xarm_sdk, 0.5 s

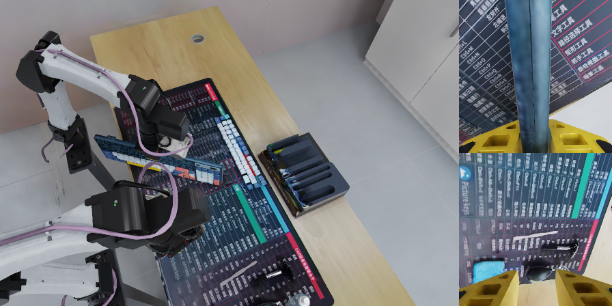R 251 -268 235, 31 3 -95, 94 16 31, 26. L 246 33 131, -5 4 -100, -61 -80 0, 15. Camera 258 -460 884, 21 46 -86, 92 -40 1
right.set_servo_cartesian([251.0, -268.2, 234.6, 161.9, 1.0, 99.2])
right.set_gripper_position(238)
left.set_servo_cartesian([246.5, 33.1, 130.7, -179.9, 3.6, -37.3])
left.set_gripper_position(133)

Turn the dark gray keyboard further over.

right.set_servo_cartesian([248.7, -265.7, 231.3, 162.8, -0.1, 99.5])
right.set_gripper_position(244)
left.set_servo_cartesian([207.9, 24.5, 151.4, -179.1, -0.4, -84.3])
left.set_gripper_position(0)
